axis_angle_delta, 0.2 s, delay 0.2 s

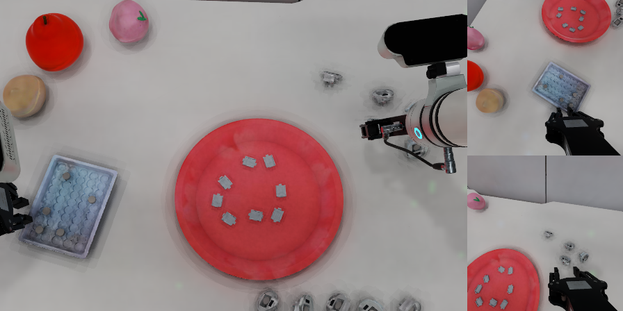R 429 -166 76, 36 9 -93, 21 -98 -1, 40. L 308 330 46, 7 -19 -98, -94 -34 0, 19. Camera 109 38 780, 36 1 -93, 2 -100 0

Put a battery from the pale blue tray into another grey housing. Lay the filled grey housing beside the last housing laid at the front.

right position: 1.4 -0.6 -1.2; rotation: -0.10 0.08 -0.99 9.7; gripper: 4.0
left position: 0.0 0.0 0.0; rotation: -0.64 -0.17 0.74 0.1; gripper: 2.0
